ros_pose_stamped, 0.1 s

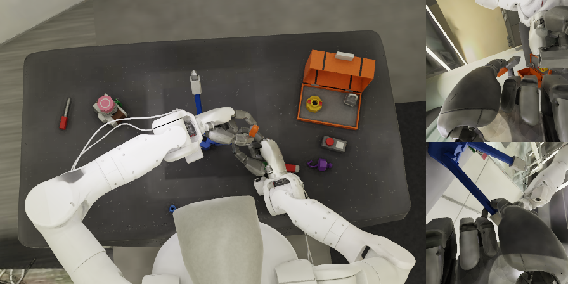R 423 -71 139, 47 88 -10, -88 47 -1, 14, tips -45 -87 192, -42 -105 191, -23 -77 97, -4 -81 91, 15 -88 82. L 400 -109 268, -48 -80 -36, 84 -30 -44, 11, tips -40 87 193, -39 106 192, -21 75 100, -1 76 94, 18 83 84. Camera 75 26 1538, 24 -2 -97, -10 -100 0
right_pose: {position: {x: 0.4229, y: -0.0712, z: 0.1393}, orientation: {x: -0.385, y: 0.632, z: 0.342, w: 0.579}}
right_gripper: {position: 0.0137}
right_thumb: {thumb_x: -0.0447, thumb_y: -0.0866, thumb_z: 0.1919}
right_index: {index_x: -0.0420, index_y: -0.1055, index_z: 0.1914}
right_middle: {middle_x: -0.0231, middle_y: -0.0775, middle_z: 0.0969}
right_ring: {ring_x: -0.0036, ring_y: -0.0806, ring_z: 0.0908}
right_little: {little_x: 0.0154, little_y: -0.0876, little_z: 0.0819}
left_pose: {position: {x: 0.4002, y: -0.1090, z: 0.2685}, orientation: {x: 0.594, y: 0.571, z: -0.546, w: 0.151}}
left_gripper: {position: 0.0113}
left_thumb: {thumb_x: -0.0404, thumb_y: 0.0868, thumb_z: 0.1933}
left_index: {index_x: -0.0394, index_y: 0.1059, index_z: 0.1923}
left_middle: {middle_x: -0.0205, middle_y: 0.0753, middle_z: 0.1005}
left_ring: {ring_x: -0.0010, ring_y: 0.0760, ring_z: 0.0943}
left_little: {little_x: 0.0182, little_y: 0.0828, little_z: 0.0844}

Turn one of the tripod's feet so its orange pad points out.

right_pose: {position: {x: 0.4229, y: -0.0711, z: 0.1392}, orientation: {x: -0.386, y: 0.631, z: 0.342, w: 0.580}}
right_gripper: {position: 0.0000}
right_thumb: {thumb_x: -0.0446, thumb_y: -0.0865, thumb_z: 0.1920}
right_index: {index_x: -0.0419, index_y: -0.1052, index_z: 0.1913}
left_pose: {position: {x: 0.3991, y: -0.1107, z: 0.2655}, orientation: {x: 0.623, y: 0.562, z: -0.519, w: 0.160}}
left_gripper: {position: 0.0000}
left_thumb: {thumb_x: -0.0404, thumb_y: 0.0867, thumb_z: 0.1933}
